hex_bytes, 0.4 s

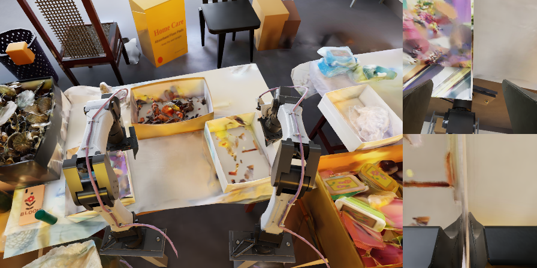R 254 830 504, -12 97 19, 96 7 26, 4. L -310 794 420, -9 100 -2, 94 9 32, 87. Camera 934, -1 83 55, 100 1 0

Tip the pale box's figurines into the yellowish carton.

7B180D99B7FC7C77FEFFF800800800800800800015
